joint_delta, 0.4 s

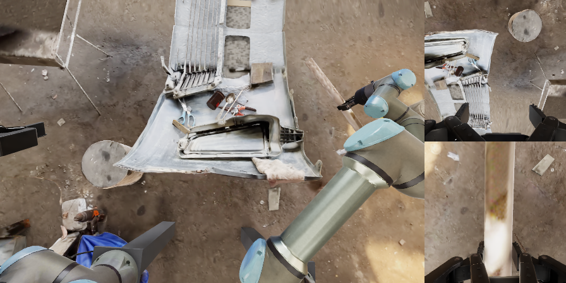R joints 52 -13 52 -126 -81 -78, 737 -633 657, 4 17 -99, -64 76 10, 42. L joints 71 -126 111 -102 -83 -15, 373 333 1332, 47 -2 -88, 2 100 -1, 88. Camera 286 -15 1715, 21 1 -98, 7 -100 0

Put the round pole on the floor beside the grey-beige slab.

R424667441386476518460
